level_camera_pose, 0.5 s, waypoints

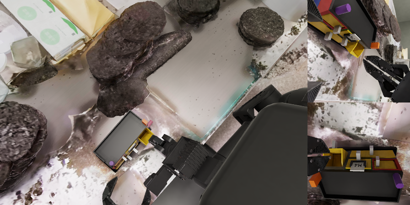R -4 809 127, -36 87 32, -69 -48 54, 6. L -70 846 -2, 27 43 86, 95 0 -30, 108. Camera 946, 0 95 31, 100 0 0
R499702282464587532431452554006 L483712250527543586595500470108

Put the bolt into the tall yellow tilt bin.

R498705282463587532432451555000
